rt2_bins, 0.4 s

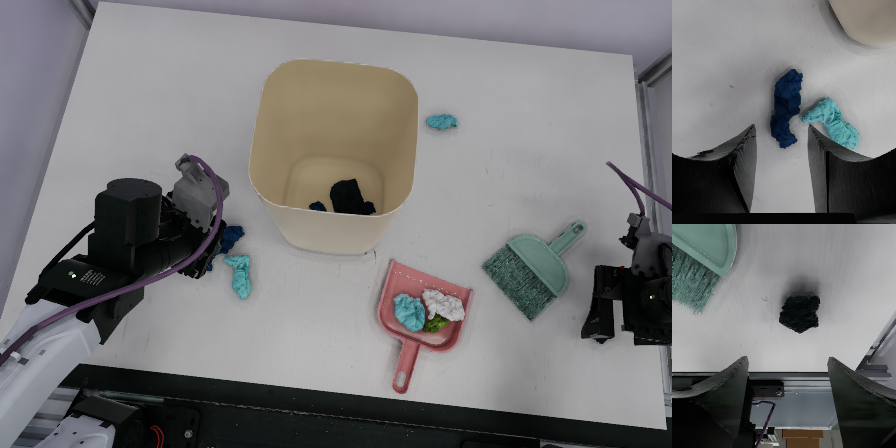R 223 -419 67, -2 0 -100, -2 -100 0, 74. L 298 230 75, 57 -28 -77, -47 -88 -2, 47. Camera 153 16 746, 28 2 -96, 11 -99 2

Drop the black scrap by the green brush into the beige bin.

0 127 125 121 129 127 126 58 129 128 125 128 129 128 130
